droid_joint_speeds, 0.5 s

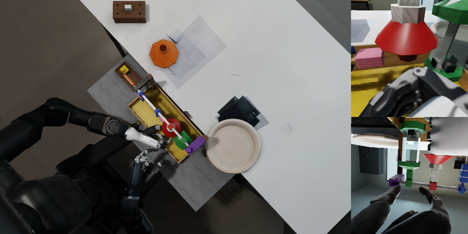R joints -28 -35 70 -36 -145 -4 40, 367 -61 123, 98 -11 -17, 10 99 -7, 31, tips -13 84 178, -16 135 188, -23 87 125, -40 84 125, -57 84 116. L joints -32 20 -63 20 143 14 10, 450 -8 -9, 93 -11 -34, -11 -99 3, 18, tips 21 99 169, 22 144 174, 26 104 118, 46 107 114, 62 108 107. Camera 437 -63 1102, 6 8 -100, 80 -61 0

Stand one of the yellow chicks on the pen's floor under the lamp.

[0.00, 0.00, 0.00, 0.00, 0.00, 0.00, 0.00, 0.61, 0.000, 0.000, 0.000, 0.000, 0.000, 0.000, 0.000, 0.000, 0.000, 0.000, 0.000, 0.000, 0.000, 0.000, 0.000, 0.01, 0.00, 0.00, 0.01, 0.01, 0.02, 0.00, 0.79, 0.000, 0.000, 0.000, 0.000, 0.000, 0.000, 0.000, 0.000, 0.000, 0.000, 0.000, 0.000, 0.000, 0.000, 0.000]
